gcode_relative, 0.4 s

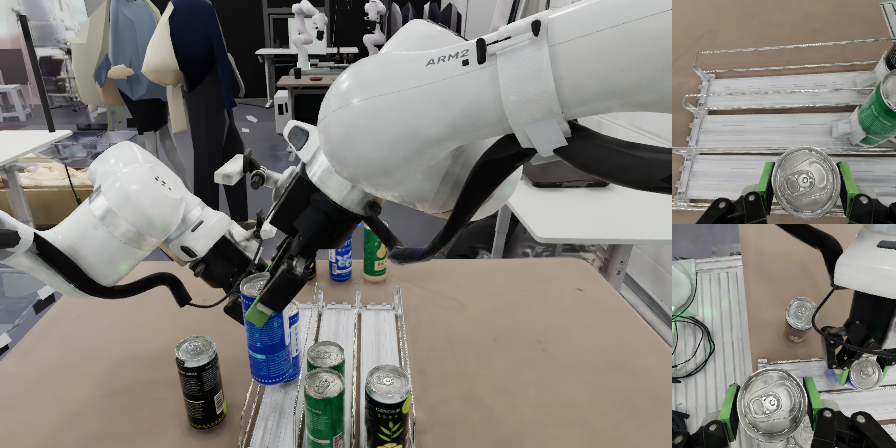R 314 73 256, 2 56 -83, 100 -4 0, 53. L 451 69 125, -3 -66 -75, -100 4 0, 53. Camera -140 -21 567, 90 1 -43, 1 -100 -1

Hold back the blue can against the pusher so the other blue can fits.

T1 G91 G1 X0.0 Y5.2 Z-50.4 A0.0 B0.0 C0.0 S13.2
T2 G91 G1 X7.4 Y-0.2 Z0.2 A0.0 B0.0 C0.0 S12.7
